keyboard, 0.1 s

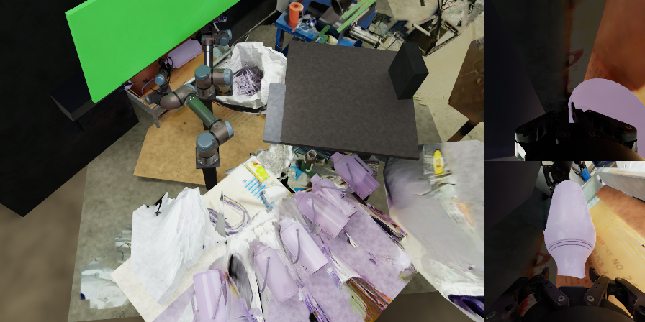R -600 2311 2079, 1 43 90, 42 82 -40, 87. L -384 2224 2274, -99 13 -7, 13 99 -9, 8. Camera 2481, 1 89 46, 100 -1 0

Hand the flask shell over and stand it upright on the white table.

L> x8
